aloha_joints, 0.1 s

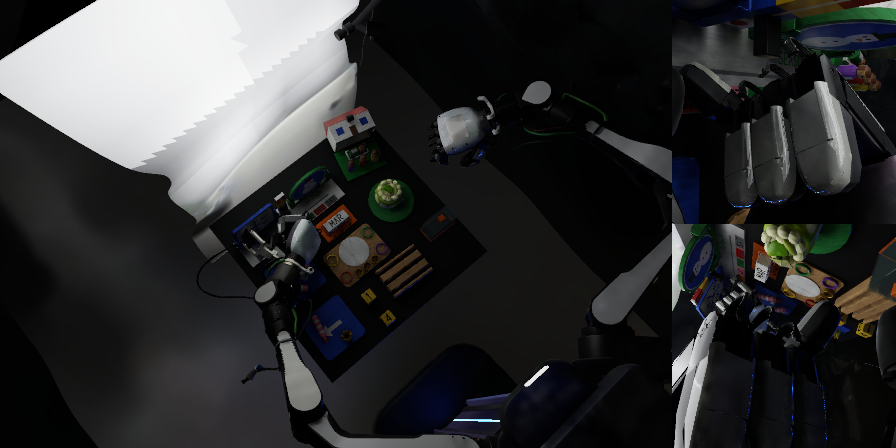R joints -14 -39 81 -99 56 28, 407 -290 161, -43 44 -79, -71 -70 0, 24, tips 40 96 67, 43 47 72, 23 74 5, 38 72 -9, 49 71 -26. L joints 34 -86 108 70 -43 65, 587 99 18, 36 5 -93, 13 -99 0, 0, tips 35 -85 69, 34 -58 70, 17 -76 7, 31 -76 -4, 42 -79 -24. Camera 215 248 1392, 21 -19 -96, -68 -74 0
[0.591, -1.496, 1.879, 1.217, -0.745, 1.131, 0.00, 0.035, -0.085, 0.069, 0.034, -0.058, 0.070, 0.017, -0.076, 0.007, 0.031, -0.076, -0.004, 0.042, -0.079, -0.024, -0.252, -0.682, 1.408, -1.725, 0.971, 0.490, 0.25, 0.040, 0.096, 0.067, 0.043, 0.047, 0.072, 0.023, 0.074, 0.005, 0.038, 0.072, -0.009, 0.049, 0.071, -0.026]

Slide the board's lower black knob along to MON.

[0.576, -1.489, 1.849, 1.228, -0.722, 1.124, 0.00, 0.035, -0.085, 0.069, 0.034, -0.058, 0.070, 0.017, -0.076, 0.007, 0.031, -0.076, -0.004, 0.042, -0.079, -0.024, -0.252, -0.682, 1.408, -1.725, 0.971, 0.490, 0.30, 0.041, 0.095, 0.067, 0.043, 0.047, 0.072, 0.023, 0.074, 0.005, 0.038, 0.072, -0.009, 0.049, 0.071, -0.026]
